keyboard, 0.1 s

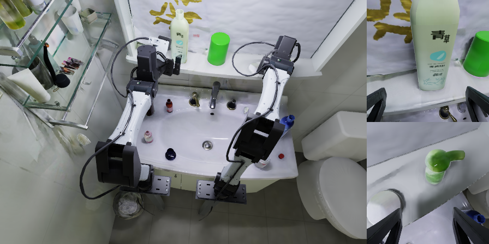R 377 640 596, 36 70 61, 87 -1 -49, 63. L -51 577 612, 32 26 91, 94 0 -33, 98. Camera 1031, 1 88 48, 100 -2 0

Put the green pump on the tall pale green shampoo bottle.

R> x1 L> f1
